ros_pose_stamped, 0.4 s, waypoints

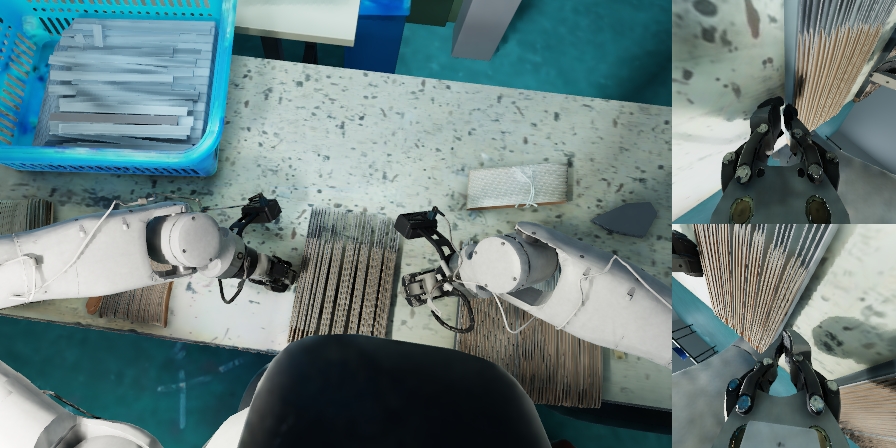R 299 -87 40, -12 50 -86, 37 -78 -51, 0. L 299 125 20, -1 -57 -82, -2 -82 57, 0. Camera 179 21 860, 27 4 -96, 13 -99 0
right_pose: {position: {x: 0.2992, y: -0.0868, z: 0.0403}, orientation: {x: -0.943, y: -0.199, z: 0.007, w: 0.268}}
right_gripper: {position: 0.0000}
left_pose: {position: {x: 0.2992, y: 0.1245, z: 0.0199}, orientation: {x: 0.954, y: -0.014, z: -0.003, w: 0.300}}
left_gripper: {position: 0.0000}

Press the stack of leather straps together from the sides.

right_pose: {position: {x: 0.2933, y: -0.0855, z: 0.0281}, orientation: {x: -0.954, y: -0.089, z: 0.003, w: 0.286}}
left_pose: {position: {x: 0.2993, y: 0.1247, z: 0.0198}, orientation: {x: 0.954, y: -0.014, z: -0.003, w: 0.300}}
